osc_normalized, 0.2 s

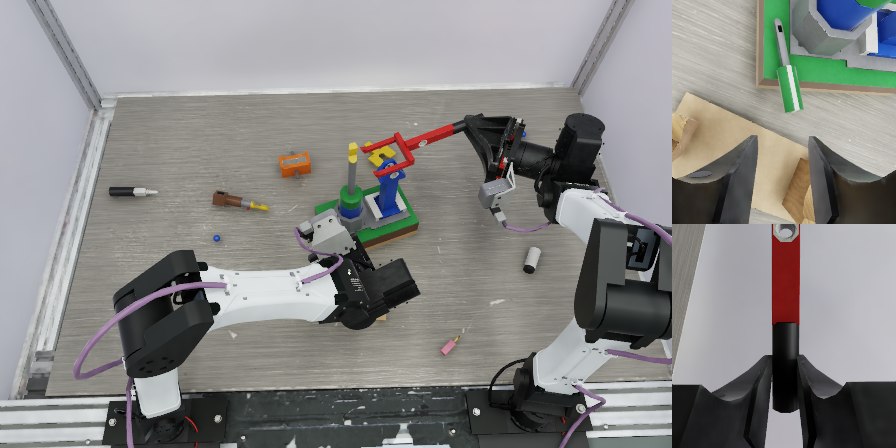R 432 -225 240, 42 91 -5, -3 7 100, 18. L 242 -9 94, 83 12 -55, 32 -91 28, 36. Camera -182 16 959, 51 -1 -86, -3 -100 -1

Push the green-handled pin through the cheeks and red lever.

[0.000, 0.000, 0.000, 0.000, 0.000, 0.000, 0.90, 0.011, 0.004, 0.001, -0.177, -0.056, 0.098, 0.18]
